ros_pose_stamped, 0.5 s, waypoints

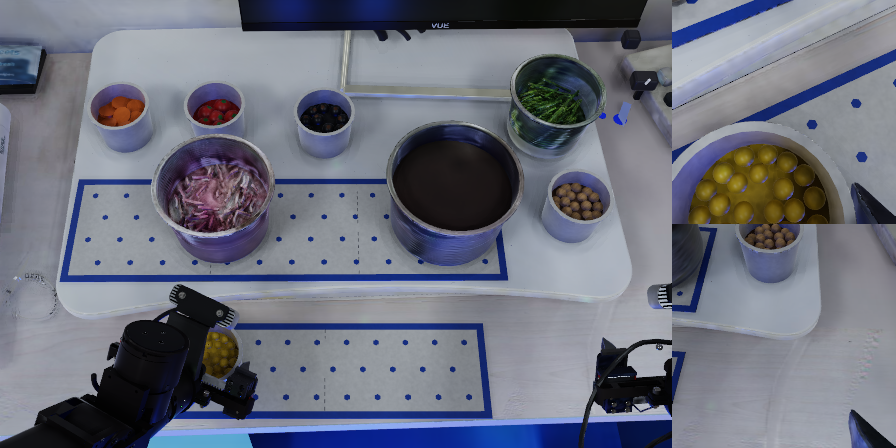R 274 -328 132, 76 5 -65, 6 -100 0, 87. L 323 133 -5, 63 -29 -72, -42 -91 1, 87. Camera -2 -2 857, 50 -2 -86, -2 -100 1
right_pose: {position: {x: 0.2743, y: -0.3275, z: 0.1319}, orientation: {x: -0.908, y: -0.025, z: -0.419, w: 0.014}}
right_gripper: {position: 0.0872}
left_pose: {position: {x: 0.3233, y: 0.1330, z: -0.0045}, orientation: {x: 0.906, y: -0.198, z: 0.364, w: 0.083}}
left_gripper: {position: 0.0873}

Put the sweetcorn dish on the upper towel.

right_pose: {position: {x: 0.2743, y: -0.3276, z: 0.1319}, orientation: {x: -0.908, y: -0.025, z: -0.419, w: 0.014}}
right_gripper: {position: 0.0878}
left_pose: {position: {x: 0.3309, y: 0.1296, z: 0.0005}, orientation: {x: 0.905, y: -0.201, z: 0.364, w: 0.083}}
left_gripper: {position: 0.0552}
